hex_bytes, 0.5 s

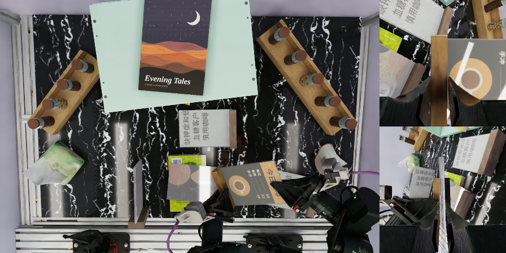R 238 759 -225, -75 38 55, 59 76 27, 7. L 103 849 -277, 9 47 88, 73 -63 26, 23. Camera 1006, 1 100 -10, 100 -1 0

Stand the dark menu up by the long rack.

7E58227FB7E57F57D6FFF81E7C580182A82D803664
